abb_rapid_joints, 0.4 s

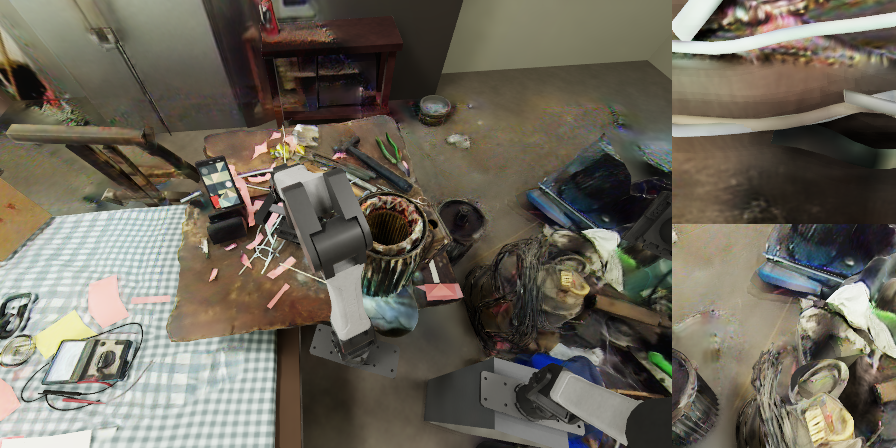R joints -21 70 67 -38 0 0, 310 -308 211, 70 -27 -66, -36 -93 1, 46. L joints 41 107 68 -53 0 -45, 236 353 13, -3 -2 -100, 100 -7 -3, 39. Camera -122 191 728, 51 15 -84, 27 -96 -1
T_ROB_R: MoveAbsJ [-21.3,69.9,67.0,-38.2,0.2,-0.2], vmax, fine, tool0;
T_ROB_R: g_MoveTo 46.4;
T_ROB_L: MoveAbsJ [40.7,106.6,68.1,-53.1,-0.3,-45.1], vmax, fine, tool0;
T_ROB_L: g_MoveTo 39.3;

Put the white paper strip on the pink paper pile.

T_ROB_R: g_MoveTo 46.5;
T_ROB_L: MoveAbsJ [40.5,106.8,67.9,-52.0,-0.3,-45.1], vmax, fine, tool0;
T_ROB_L: g_MoveTo 32.4;
